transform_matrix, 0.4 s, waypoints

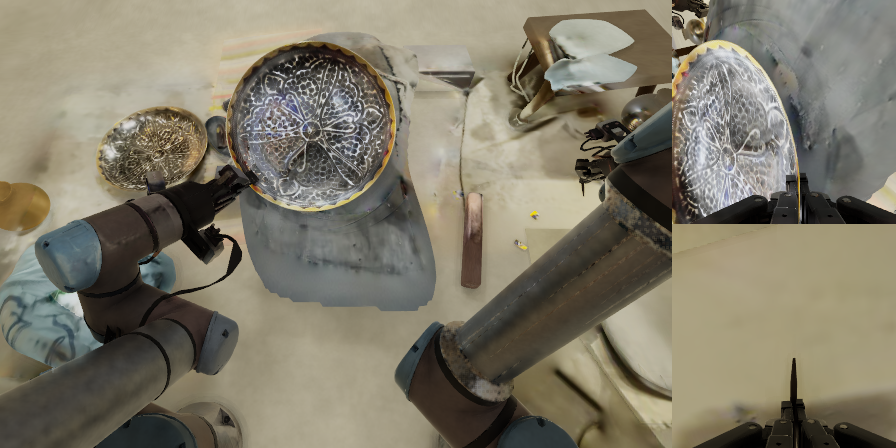R 581 -616 18, 36 -9 -93, 25 97 0, 5. L 435 167 218, 71 -50 -49, -15 57 -81, 4. Camera 71 4 750, 46 1 -89, 1 -100 0
right matrix: -0.899 0.250 0.361 0.581 0.232 0.968 -0.093 -0.616 -0.372 0.000 -0.928 0.018; gripper: 0.005
left matrix: -0.685 -0.145 0.714 0.435 -0.646 0.573 -0.504 0.167 -0.336 -0.806 -0.487 0.218; gripper: 0.004

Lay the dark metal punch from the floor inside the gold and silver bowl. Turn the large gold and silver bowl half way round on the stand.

right matrix: -0.899 0.249 0.361 0.559 0.232 0.969 -0.091 -0.610 -0.373 0.002 -0.928 0.075; gripper: 0.000
left matrix: -0.755 -0.070 0.652 0.435 -0.540 0.630 -0.557 0.178 -0.372 -0.773 -0.514 0.254; gripper: 0.000
